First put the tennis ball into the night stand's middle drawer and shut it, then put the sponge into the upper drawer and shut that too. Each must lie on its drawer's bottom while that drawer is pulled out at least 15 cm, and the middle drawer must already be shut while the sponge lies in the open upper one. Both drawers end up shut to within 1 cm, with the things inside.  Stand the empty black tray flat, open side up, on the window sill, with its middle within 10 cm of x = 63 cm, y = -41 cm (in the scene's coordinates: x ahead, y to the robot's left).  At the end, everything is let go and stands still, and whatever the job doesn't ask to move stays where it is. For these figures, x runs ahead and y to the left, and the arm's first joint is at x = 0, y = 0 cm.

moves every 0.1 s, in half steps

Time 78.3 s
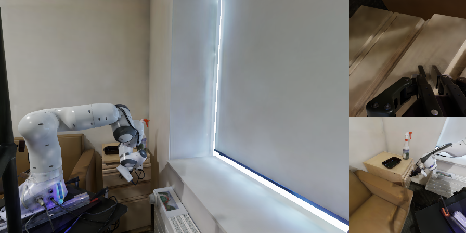C507 R395668579441570540431431519017e432540472

R463510528496496507486e470506543
R463510528496496504490
R464512527497494503500
R468512519497492503500
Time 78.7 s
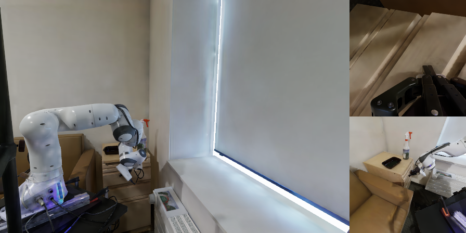C507 R394668582441569541432430520005e430541475

R469514518497492503500
R469514518496494504496
R469514515496494504514
R472514512496494504500
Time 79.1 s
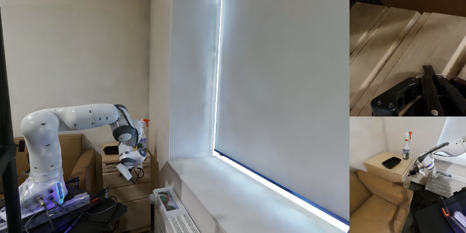C507 R393668584441570541431430519009e429541476

R472514509496494504500
R469512507496494504491
R465510508496494504486
R466510507496494504490
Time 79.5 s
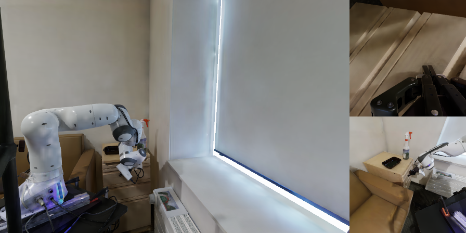C507 R392668584440570540431430520005e429541477

R473512505497496503500
R479508508
R483502509
R500500500500500500496
